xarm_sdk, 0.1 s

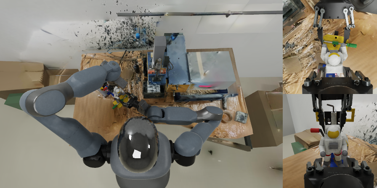R 375 130 222, 55 74 -39, 79 -61 -3, 63. L 407 175 282, 9 12 -99, -81 59 0, 42. Camera -16 -15 1283, 36 1 -93, -1 -100 -1
right.set_servo_cartesian([375.0, 130.2, 221.9, -176.1, -67.1, 49.0])
right.set_gripper_position(518)
left.set_servo_cartesian([406.8, 174.9, 282.5, 179.9, 8.5, -126.0])
left.set_gripper_position(347)

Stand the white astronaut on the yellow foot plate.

right.set_servo_cartesian([371.9, 128.3, 222.8, -175.6, -67.0, 48.7])
right.set_gripper_position(525)
left.set_servo_cartesian([406.3, 174.6, 283.0, 180.0, 9.1, -126.5])
left.set_gripper_position(210)
